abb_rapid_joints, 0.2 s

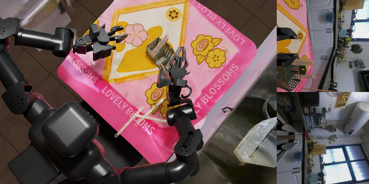R joints -103 -35 144 -101 -93 -61 -27, 603 -70 350, 83 52 23, 54 -83 -8, 9. L joints -100 78 -128 -127 82 -13 27, 519 210 237, 90 -37 -21, -37 -93 4, 36. Camera 196 -193 1473, 12 12 -99, 68 -74 0
T_ROB_R: MoveAbsJ [-103.0,-35.5,143.5,-101.3,-93.2,-61.1,-26.9], vmax, fine, tool0;
T_ROB_R: g_MoveTo 9.3;
T_ROB_L: MoveAbsJ [-100.0,78.0,-128.5,-127.1,82.2,-12.9,26.9], vmax, fine, tool0;
T_ROB_L: g_MoveTo 35.6;

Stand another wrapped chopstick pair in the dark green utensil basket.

T_ROB_R: MoveAbsJ [-101.7,-34.6,142.4,-99.3,-94.7,-61.4,-25.2], vmax, fine, tool0;
T_ROB_R: g_MoveTo 0.0;
T_ROB_L: g_MoveTo 35.5;
